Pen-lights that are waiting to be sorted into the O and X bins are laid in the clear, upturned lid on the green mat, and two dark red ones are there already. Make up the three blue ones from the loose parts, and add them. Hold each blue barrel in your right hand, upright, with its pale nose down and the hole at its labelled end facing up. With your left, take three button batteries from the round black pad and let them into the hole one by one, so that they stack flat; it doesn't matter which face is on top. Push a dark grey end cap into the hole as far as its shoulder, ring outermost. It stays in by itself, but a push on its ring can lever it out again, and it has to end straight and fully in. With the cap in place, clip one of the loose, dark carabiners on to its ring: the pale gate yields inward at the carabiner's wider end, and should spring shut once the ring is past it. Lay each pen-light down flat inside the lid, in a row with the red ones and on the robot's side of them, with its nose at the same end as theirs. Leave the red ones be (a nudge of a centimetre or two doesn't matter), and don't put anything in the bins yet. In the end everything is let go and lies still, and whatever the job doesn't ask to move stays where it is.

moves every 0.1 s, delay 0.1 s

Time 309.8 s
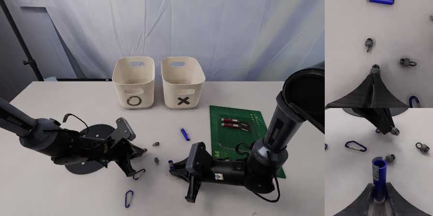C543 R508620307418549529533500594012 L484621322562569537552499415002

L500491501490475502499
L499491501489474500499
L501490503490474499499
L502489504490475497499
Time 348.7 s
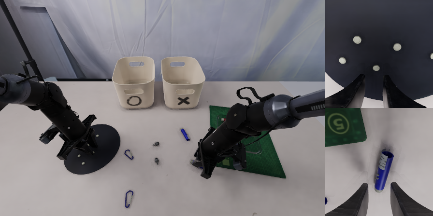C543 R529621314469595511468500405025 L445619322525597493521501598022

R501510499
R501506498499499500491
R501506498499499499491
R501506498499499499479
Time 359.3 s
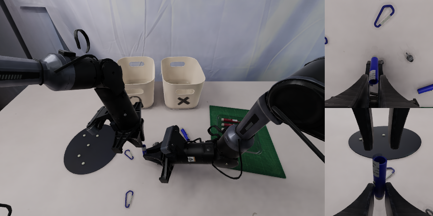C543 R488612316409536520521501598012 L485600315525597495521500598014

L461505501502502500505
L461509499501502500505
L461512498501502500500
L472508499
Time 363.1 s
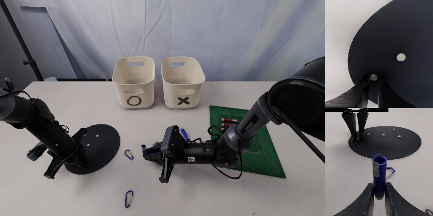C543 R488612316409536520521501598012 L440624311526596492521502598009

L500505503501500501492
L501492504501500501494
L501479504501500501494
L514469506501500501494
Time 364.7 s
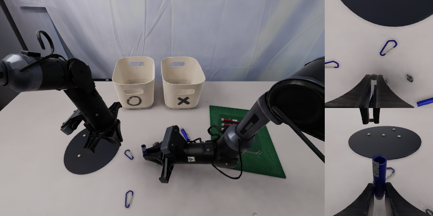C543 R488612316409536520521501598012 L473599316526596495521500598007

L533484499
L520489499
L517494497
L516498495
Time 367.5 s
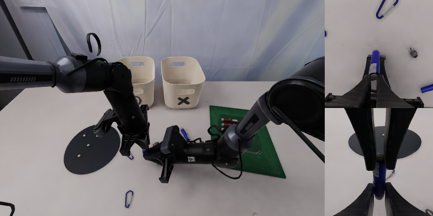C543 R488612316409536520521501598012 L492601314524597493520502598009

hold
hold
hold
hold
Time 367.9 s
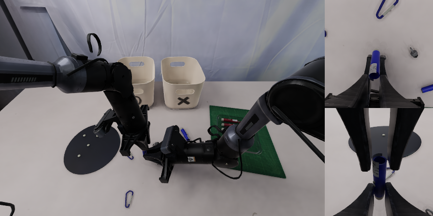C543 R488612316409536520521501598012 L492601314524597493521502598014

hold
L493494502
L486489503
L473490508501499500500
L463491510502499500500
L465495508
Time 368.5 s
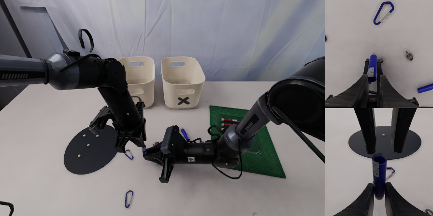C543 R488612316409536520521501598012 L487599316524597494520501598014

L465503510500500501500
L465508514499499501500
L464511516498499502500
L464514517497499501507
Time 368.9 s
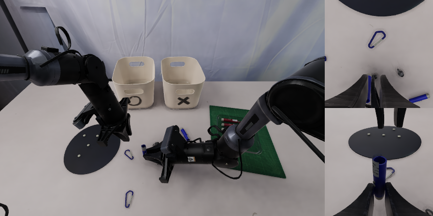C543 R488612316409536520521501598012 L476600321524597496519499598014

L464516518497500501507
L465514518
L467513520
L467513521
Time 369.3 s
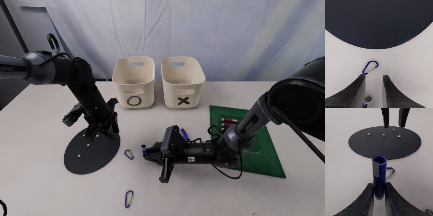C543 R488612316409536520521501598012 L464606328523597494519502598020

L467512521
L467512520
L470511519500501498500
L474510516
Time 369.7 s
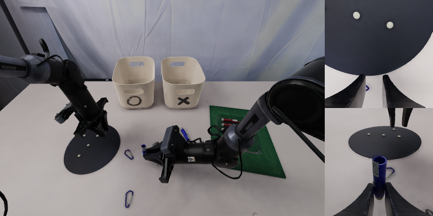C543 R488612316409536520521501598012 L453611335523597494519502598020

L478508513
L487503508
L492505505
L495507503
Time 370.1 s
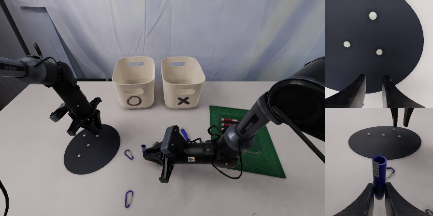C543 R488612316409536520521501598012 L446614339524597494520502598020

L496509503
L496508504500500499500
L496507505
L496506506
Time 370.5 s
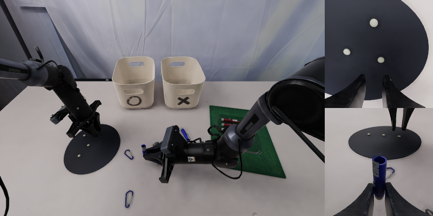C543 R488612316409536520521501598012 L444617338524597491521504598020

L496505506
L497505506
L498502505
L499500504
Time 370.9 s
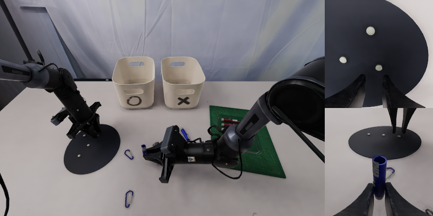C543 R488612316409536520521501598012 L443620339524597491522504598020

L499499504
L499498504
L500498504
L500498504
L500499503
hold
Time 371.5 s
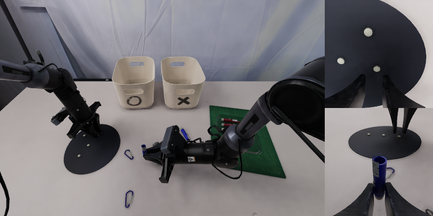C543 R488612316409536520521501598012 L443620340524597492521503598020

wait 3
L500506499
L500512498
L500515498
L500516497
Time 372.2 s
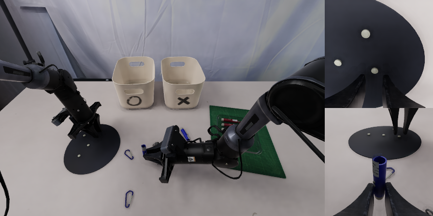C543 R488612316409536520521501598012 L443621341525597493521502598020

L500511496
L500507496
L501504495499501500491
L501504494498501500491
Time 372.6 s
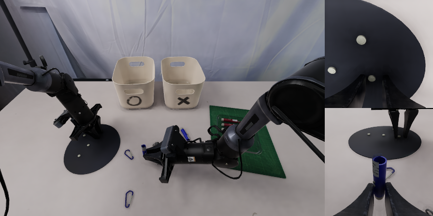C543 R488612316409536520521501598012 L443624341525597494520501598019

L501504495499501500491
L500505496499501500495
L501504498500501500491
L501504499500501500493
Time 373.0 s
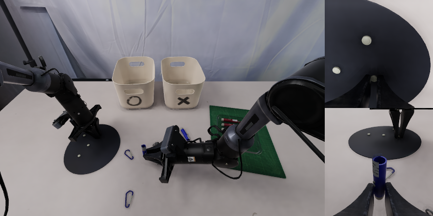C543 R488612316409536520521501598012 L443624340525597492521502598007

L501491499500500500494
L501477500500500500494
L513467492
L525460485
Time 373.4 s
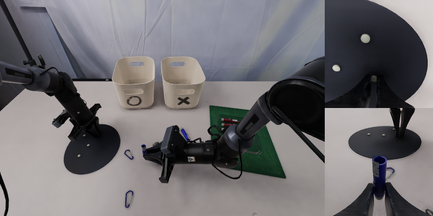C543 R488612316409536520521501598012 L443621340525596493521501598007

L533465477
L535474472
L533480471497500501494
L532481472497500501494
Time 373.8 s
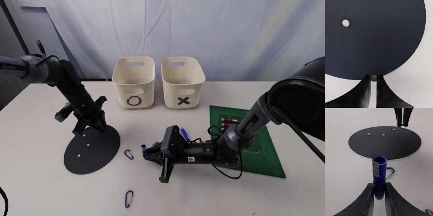C543 R488612316409536520521501598012 L454610336526597495521499598007

L532480472
L531480473
L530480472
L530480472
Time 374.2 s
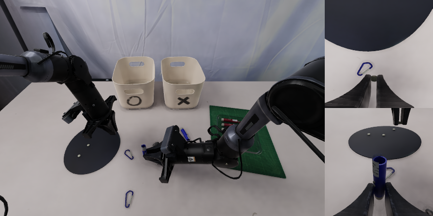C543 R488612316409536520521501598012 L465604329526596495521500598007

L529481472
L530482473
L530483474
L529484476
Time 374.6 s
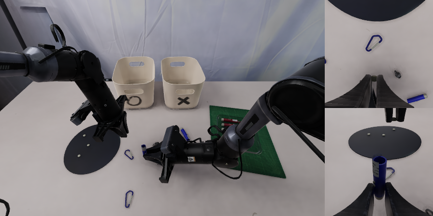C543 R488612316409536520521501598012 L476599322526596494521500598007

L519487484
L516492489
L515495491
L516497492
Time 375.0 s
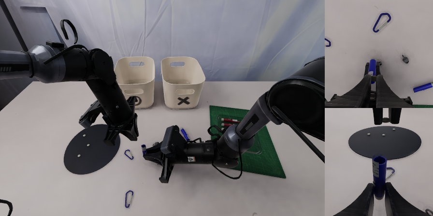C543 R488612316409536520521501598012 L484596317526596493521501598007

L515498493
L511499495
L508502497
L506504498
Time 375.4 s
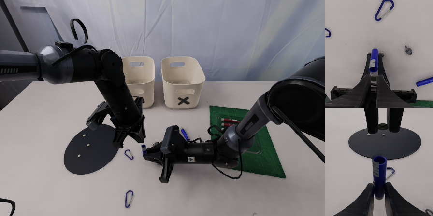C543 R488612316409536520521501598012 L489595315526596493521502598007

L505506498
L505506498
L505506499
L502505498
